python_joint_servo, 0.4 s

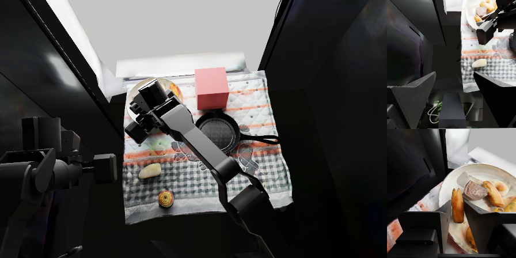R joints 33 149 131 -30 -9 -9, 536 128 40, 46 48 -75, 71 -70 0, 21. L joints 0 85 79 -64 0 -1, 328 249 178, 34 0 -94, 1 -100 0, 75. Camera 150 -5 765, 41 -2 -91, -8 -100 -1
right.servo_j([0.578, 2.607, 2.285, -0.531, -0.149, -0.160])
right.gripper.move(0.021)
left.servo_j([0.000, 1.489, 1.383, -1.122, -0.001, -0.009])
left.gripper.move(0.075)

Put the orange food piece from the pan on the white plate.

right.servo_j([0.579, 2.612, 2.287, -0.527, -0.147, -0.160])
right.gripper.move(0.017)
left.gripper.move(0.076)
